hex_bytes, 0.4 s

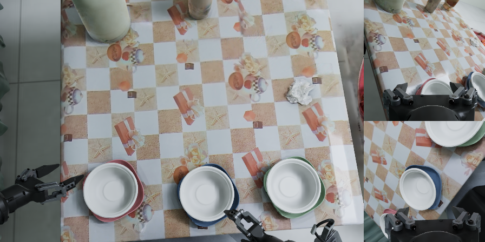R 118 928 -13, -43 85 31, 48 50 -72, 88. L -263 931 113, 60 65 47, 80 -49 -34, 88. Camera 1062, 0 97 24, 100 0 0

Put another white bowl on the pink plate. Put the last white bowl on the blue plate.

80283A78B7F37F780300084C7C57A080C7FF7FE009
